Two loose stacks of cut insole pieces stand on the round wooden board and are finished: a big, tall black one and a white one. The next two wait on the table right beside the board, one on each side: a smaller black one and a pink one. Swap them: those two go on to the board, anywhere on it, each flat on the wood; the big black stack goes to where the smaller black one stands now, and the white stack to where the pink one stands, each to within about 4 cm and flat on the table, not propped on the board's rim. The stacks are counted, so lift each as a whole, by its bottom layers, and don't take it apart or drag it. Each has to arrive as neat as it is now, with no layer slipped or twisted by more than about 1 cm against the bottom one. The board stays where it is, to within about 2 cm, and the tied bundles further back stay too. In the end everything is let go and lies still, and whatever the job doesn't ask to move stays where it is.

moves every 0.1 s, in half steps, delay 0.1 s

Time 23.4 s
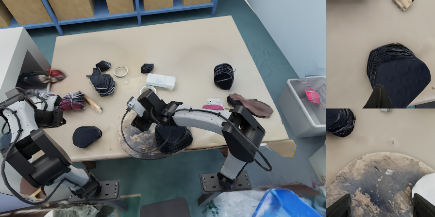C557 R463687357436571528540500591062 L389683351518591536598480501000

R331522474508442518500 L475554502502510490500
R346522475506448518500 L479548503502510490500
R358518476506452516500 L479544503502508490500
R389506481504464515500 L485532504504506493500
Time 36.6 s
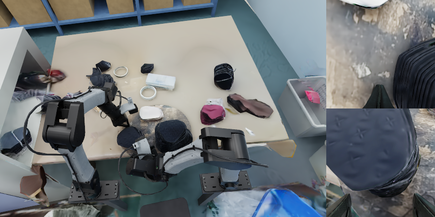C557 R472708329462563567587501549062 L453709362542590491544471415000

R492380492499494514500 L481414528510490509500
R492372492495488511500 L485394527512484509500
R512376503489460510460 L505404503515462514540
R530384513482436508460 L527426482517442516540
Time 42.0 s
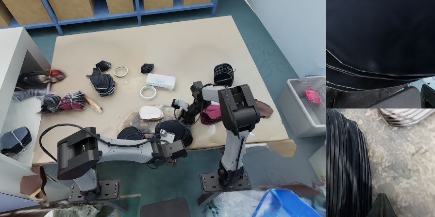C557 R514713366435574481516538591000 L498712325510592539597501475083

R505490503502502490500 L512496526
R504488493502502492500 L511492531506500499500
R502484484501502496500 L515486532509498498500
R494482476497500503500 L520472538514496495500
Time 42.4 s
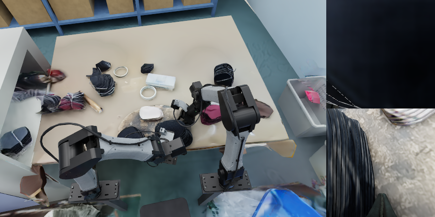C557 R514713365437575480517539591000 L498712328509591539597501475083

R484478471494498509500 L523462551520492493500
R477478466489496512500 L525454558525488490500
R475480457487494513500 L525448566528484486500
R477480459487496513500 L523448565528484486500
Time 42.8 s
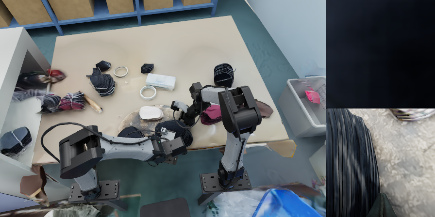C557 R514713363438576480518538591000 L499712328509592539596502473083

R478480462487496513500 L521450565528482488500
R480480464487496513500 L519450564528482488500
R480480464487496513500 L519450564528482488500
R480480464487496511500 L519450564528482488500
R480478464487496513500 L519450564528482488500
R480480464487496513500 L519450564528482488500
R478480464487496511500 L519450564528482488500
R474468463488496516500 L524434563527484484500
R470456462488496518500 L528420562527488482500
R470440464489496518500 L526402562528486480500
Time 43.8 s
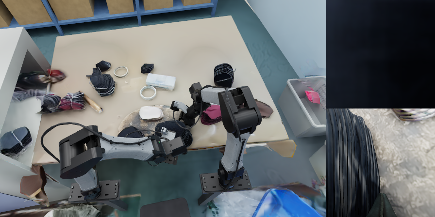C557 R514713363438576480517538591000 L499712328510592539596501472083

R471428468490496516500 L524384561530486478500
R469424474491496518500 L526378564530484477500
R467426482493496519500 L525382568532484477500
R467442482493496519500 L525398566532484479500
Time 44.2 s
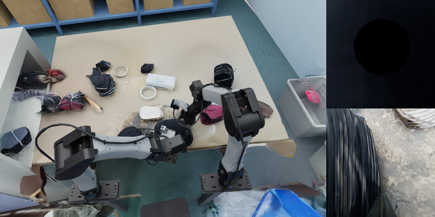C557 R514707362438576480517538591000 L499707327511592538596501471084

R468452480493496519500 L525412566531484481500
R469460476491496518500 L524418563531484481500
R469460476491496518500 L524420563531484481500
R469460476491496518500 L524420563531484481500
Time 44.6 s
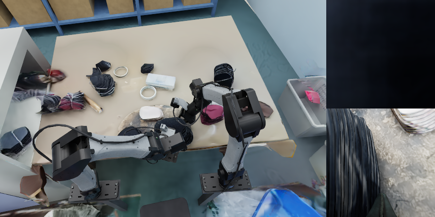C557 R514706362438576480517538591000 L499705328511592538596500472084

R469460476491496518500 L524420563531484481500
R469460476491496518500 L524420563531484481500
R469460476491496518500 L524420563531484481500
R462448476491498518500 L519410564531486483500
R457438475489500518500 L517400566533490483500
R446418477489502518500 L504384567531492483500
R440404477487504519500 L496376567531496483500
R425390480487506521500 L476374566529502484500
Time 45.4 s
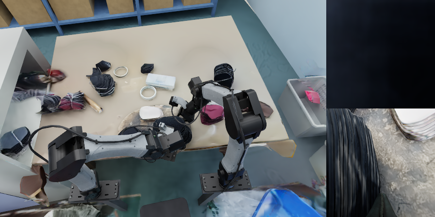C557 R512702363438576481519538591000 L496701328511592538596501471084

R412382481485506521500 L458378564526506488500
R393390482482506522500 L438394561523512491500
R379402481480508522500 L424414558520518493500
R371428479478506521500 L416440556518524494500
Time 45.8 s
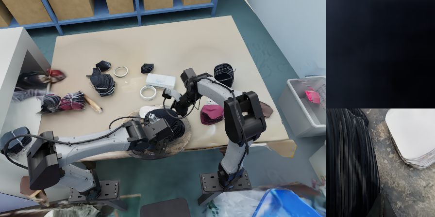C557 R502691366437576486524537590000 L485691332514592537594500466084

R364448477476504523500 L415456553518528494500
R365464471472502522500 L422464549516530494500
R368466466472500520500 L432468543516532494500
R371460463474500521500 L441464541517532490500
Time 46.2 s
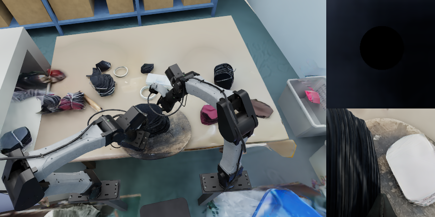C557 R487688370435576491530536588000 L467689338517592536591499459084

R370456458478496521500 L445464538517534490500
R372456450478494521500 L451462533517536488500
R373456445478494521500 L456462530518536486500
R375456439478492521500 L461462525518536484500
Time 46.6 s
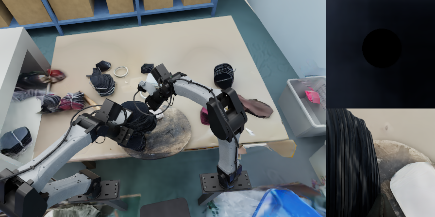C557 R474688373435576495537537585000 L452689342519592535588499453084

R376454435478490521500 L466462523519538482500
R375454431480490522500 L469456525523538483500
R374454426480488522500 L473452528525538481500
R375452420482488522500 L474446531527538482500
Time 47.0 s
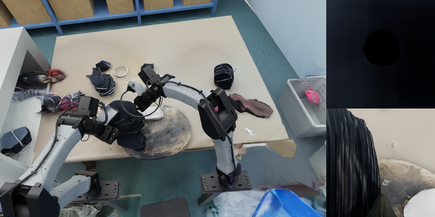C557 R461688372435576499542538582000 L438689343522592533585499447084

R376452418482488522500 L475440535529538480500
R377450415483488520500 L473440535531538481500
R375448412485488521500 L473438537533536481500
R375448406485488521500 L471442534533536481500
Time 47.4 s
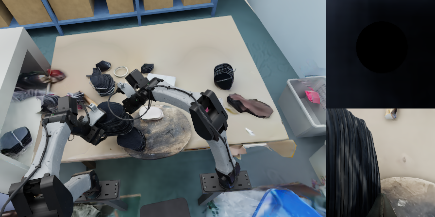C557 R450688370435576503547538580000 L424689342524592531582498442084

R376450402484488523500 L470444532533536483500
R372450399485488521500 L465448533535534484500
R371450397485488521500 L461450532535532484500
R370454392485488521500 L458458531535530482500
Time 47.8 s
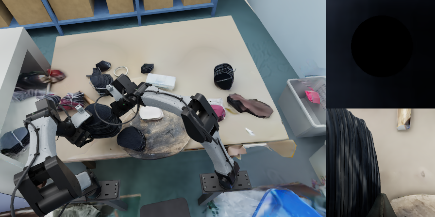C557 R438688366435575507552538576000 L410689340525592529578499437084

R369460388483488520500 L453466532533528481500
R376472392485486521500 L462482536533524481500
R386482394487482521500 L472494540533520483500
R401500398485480521500 L490508541531514481500
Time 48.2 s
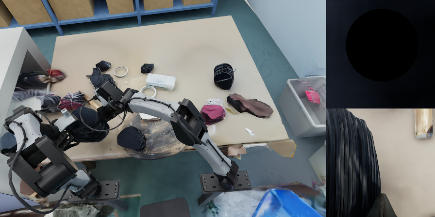C557 R426690362435575510556538573000 L398691338527592527574498433084

R411514400485478519500 L502518542529512480500
R426528400484476517500 L520532538526508478500
R436542400484474515500 L531542532523504473500
R440546399484474515500 L538544530521504472500
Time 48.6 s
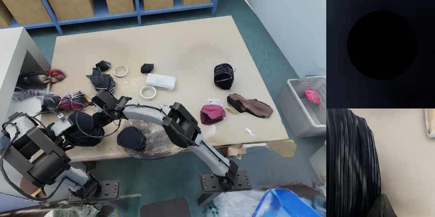C557 R420698361435575513559539571000 L390699338527592528571501429084

R443546398483474512500 L538542530519504472500
R444534400485474513500 L540530532521502472500
R445524402485472513500 L541520535521502472500
R447512403485472513500 L544510538523502475500
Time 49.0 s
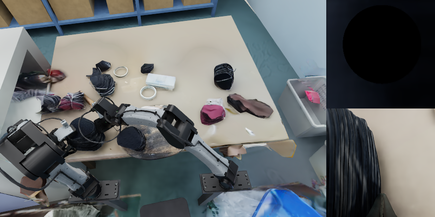C557 R418710359435575513559539570000 L387711336528592527570499429084

R449506405486472515500 L546504538523500475500
R449502405486472515500 L546500538523500475500
R451500406486472515500 L548500538521500474500
R449492405486472515500 L549492537521500474500
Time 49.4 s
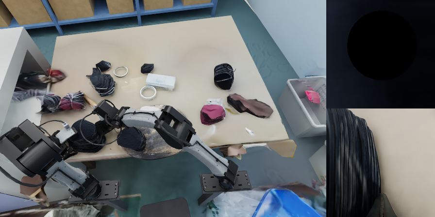C557 R417715359436575513560539570000 L387716336528592527570500429084

R451486404486472515500 L549488537521500472500
R451482404486472515500 L549488537521500472500
R451482404486470515500 L549488537521500472500
R451480404486470515500 L549488535521500474500
